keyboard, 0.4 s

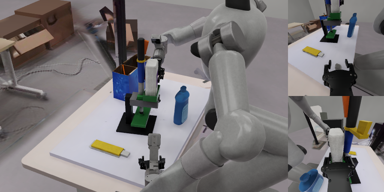R 38 693 1227, -19 17 -97, -98 -1 19, 48. L 30 873 910, -1 37 93, 100 0 1, 59. Camera 935, 0 54 84, 100 0 0

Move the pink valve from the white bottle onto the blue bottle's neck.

R> d4 r37 s1 x45
